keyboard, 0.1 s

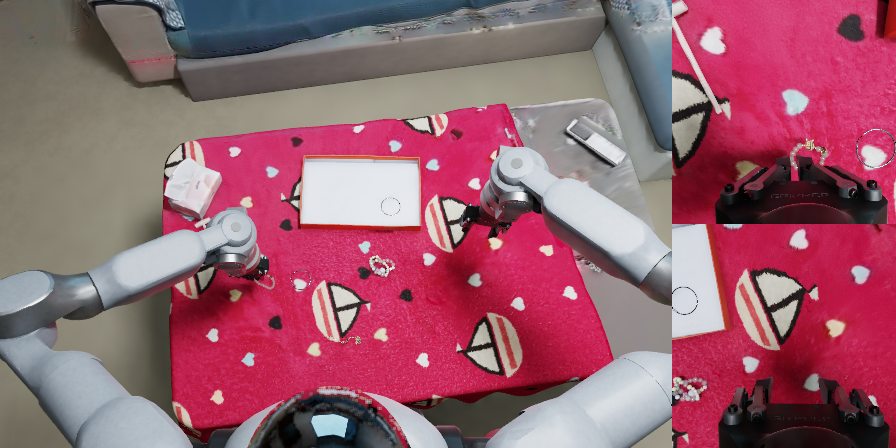R 286 1127 386, 0 100 0, 98 0 -19, 49. L -212 1251 321, 1 100 0, 100 -1 6, 8. Camera 1292, -2 94 34, 100 2 0

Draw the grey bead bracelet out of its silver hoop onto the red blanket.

L> a2 f2 x8
